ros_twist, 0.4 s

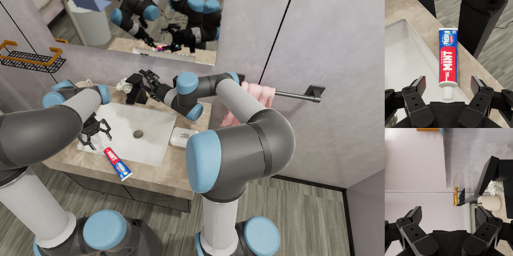R 578 209 278, 58 82 0, 0 0 -100, 85. L 371 398 74, -47 -44 -76, -69 73 0, 70. Camera -104 -26 945, 55 1 -83, 4 -100 1

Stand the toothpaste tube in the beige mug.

right_twist: {linear: {x: 0.000, y: 0.000, z: 0.000}, angular: {x: 0.00, y: 0.00, z: 0.00}}
right_gripper: {position: 0.085}
left_twist: {linear: {x: -0.022, y: -0.020, z: -0.036}, angular: {x: 0.00, y: 0.00, z: 0.02}}
left_gripper: {position: 0.070}
